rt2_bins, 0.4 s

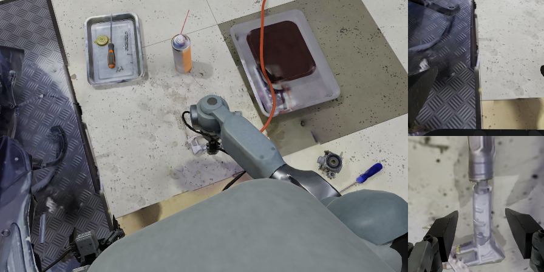R 416 -183 18, 0 0 -100, -95 31 0, 53. L 295 220 233, 81 -9 -58, -12 -99 0, 101. Camera 77 1 1209, 30 -14 -94, -42 -91 0

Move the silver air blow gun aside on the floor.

0 128 128 126 128 129 128 255 128 128 128 128 128 128 0
